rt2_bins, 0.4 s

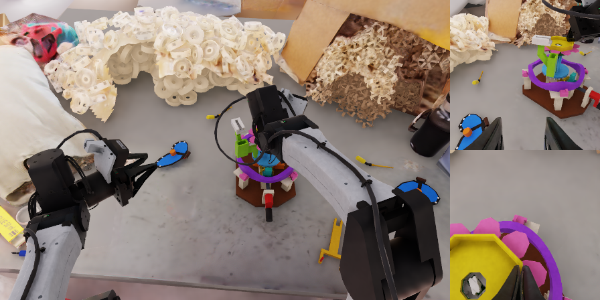R 451 -92 181, 69 -22 -68, -31 -95 0, 3. L 295 207 224, 76 -63 -18, -64 -77 0, 33. Camera -66 -12 752, 62 8 -78, 13 -99 0

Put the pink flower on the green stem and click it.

0 130 127 128 129 129 144 255 128 128 128 128 128 128 166
